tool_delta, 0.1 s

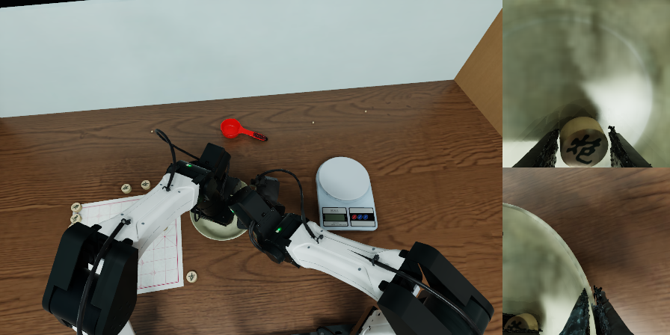R -7 714 299, -17 74 65, 97 25 -3, 6. L -85 744 282, 21 98 5, 91 -18 -38, 26. Camera 813, -2 87 50, 100 2 0

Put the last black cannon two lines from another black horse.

R500500500500500500494 L521503430501509502498
